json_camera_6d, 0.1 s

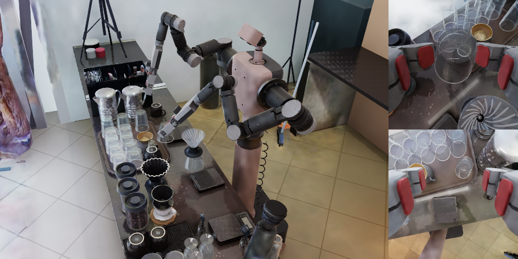R -263 -234 2051, -27 84 47, -7 -50 86, 106. L -156 8 1801, -64 53 56, 34 -46 82, 51. Camera 1266, 0 -83 -56
{"right": {"position": [-0.263, -0.234, 2.051], "rotation": [-0.959, -0.202, -0.197, -0.071, -0.502, 0.862], "gripper": 0.106}, "left": {"position": [-0.156, 0.008, 1.801], "rotation": [-0.689, -0.715, -0.118, 0.337, -0.460, 0.821], "gripper": 0.051}}

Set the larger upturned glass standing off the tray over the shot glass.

{"right": {"position": [-0.262, -0.232, 2.052], "rotation": [-0.959, -0.200, -0.201, -0.076, -0.502, 0.862], "gripper": 0.106}, "left": {"position": [-0.183, -0.002, 1.841], "rotation": [-0.671, -0.738, -0.070, 0.404, -0.443, 0.800], "gripper": 0.002}}
